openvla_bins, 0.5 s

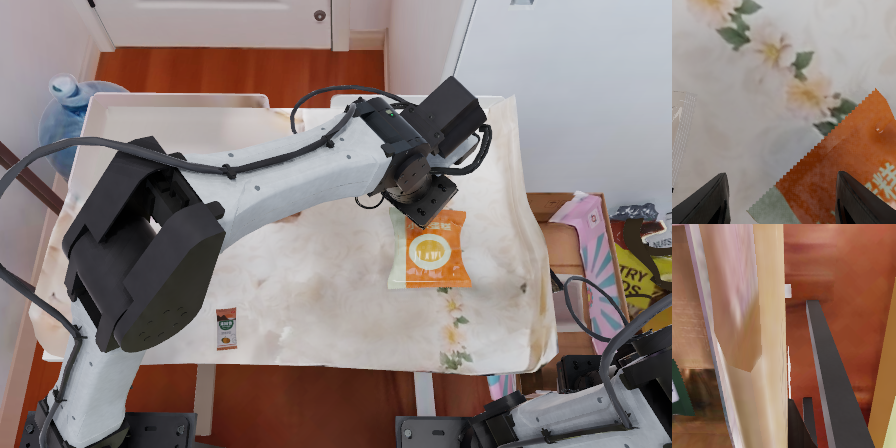R 332 254 760, -1 39 92, -1 92 -39, 4. L 111 -42 730, 25 13 96, 72 64 -28, 53. Camera 707, 0 -42 -91

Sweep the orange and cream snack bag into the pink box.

128 128 128 128 128 128 0 98 147 119 114 141 196 140
